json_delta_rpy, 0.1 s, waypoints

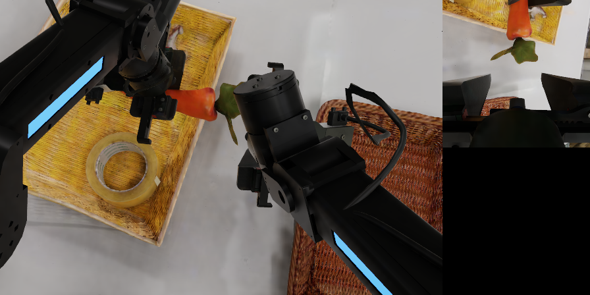R 395 -42 203, 49 18 -85, 87 -1 50, 71. L 439 77 140, 1 -19 -98, -100 7 -2, 28. Camera 170 -19 897, 26 2 -96, 9 -100 0

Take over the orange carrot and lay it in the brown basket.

{"right": {"position": {"x": -0.2, "y": 0.2, "z": 0.1}, "rotation": {"roll": 0.0, "pitch": 0.1, "yaw": 0.0}, "grip": 0.74}, "left": {"position": {"x": -4.2, "y": -27.2, "z": 3.8}, "rotation": {"roll": -0.1, "pitch": -0.3, "yaw": 0.4}, "grip": 0.00}}
